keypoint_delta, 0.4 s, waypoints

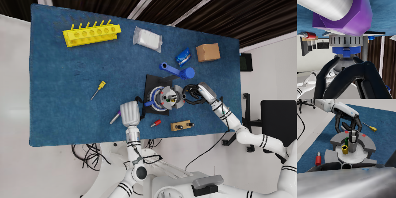R 556 813 74, -83 51 -24, -30 -4 95, 20, tips -10 99 115, -28 116 144, -26 72 85, -38 80 64, -56 81 57. L 382 899 30, 91 26 33, -34 -2 94, 28, tips 24 95 112, 48 124 136, 41 79 83, 54 82 67, 68 86 54. Camera 967, 42 91 6, 91 -42 0

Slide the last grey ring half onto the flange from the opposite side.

R488500498493498519506500481t500500500i500499500 L500500500498500506503500493t500500499i500499500
